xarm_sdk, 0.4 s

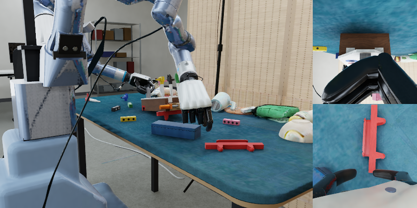R 293 -416 62, 45 -14 -88, -50 -86 -13, 27, tips -6 96 116, -22 116 143, -25 79 89, -39 79 74, -58 82 68. L 461 182 79, -9 -90 -42, 100 -10 0, 18, tips 2 98 117, 24 114 143, 24 77 86, 39 75 74, 56 75 66. Camera -234 -966 266, 54 82 -18, 84 -55 0
right.set_servo_cartesian([293.2, -415.8, 61.9, -171.8, -27.2, -34.2])
right.set_gripper_position(226)
right.move_thumb(-6.3, 95.7, 115.9)
right.move_index(-22.5, 115.6, 143.4)
right.move_middle(-24.7, 79.0, 88.5)
right.move_ring(-39.0, 79.1, 73.7)
right.move_little(-57.6, 82.2, 68.1)
left.set_servo_cartesian([461.3, 181.7, 79.4, 179.6, 64.9, 84.0])
left.set_gripper_position(151)
left.move_thumb(2.1, 98.3, 116.8)
left.move_index(23.7, 114.1, 142.6)
left.move_middle(24.2, 77.4, 86.4)
left.move_ring(39.5, 74.9, 74.3)
left.move_little(56.2, 75.2, 65.8)

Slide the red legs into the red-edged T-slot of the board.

right.set_servo_cartesian([297.6, -426.9, 33.3, -176.8, -30.3, -34.9])
right.set_gripper_position(312)
right.move_thumb(-6.6, 94.6, 117.4)
right.move_index(-22.6, 117.7, 144.0)
left.set_servo_cartesian([461.1, 181.8, 79.2, 179.5, 64.9, 83.9])
left.set_gripper_position(0)
left.move_thumb(2.1, 98.3, 116.9)
left.move_index(23.7, 113.9, 142.5)
